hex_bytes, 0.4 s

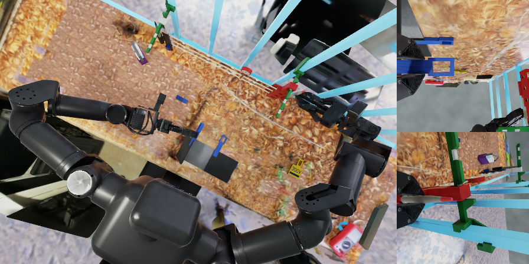R 403 766 125, -65 50 58, 66 0 75, 11. L -18 868 -27, 92 27 -29, 24 -96 -13, 22. Camera 996, 0 100 -2, 100 0 0

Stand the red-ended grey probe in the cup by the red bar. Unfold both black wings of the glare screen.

7D97FF822800800800FFF800800800800800800D98
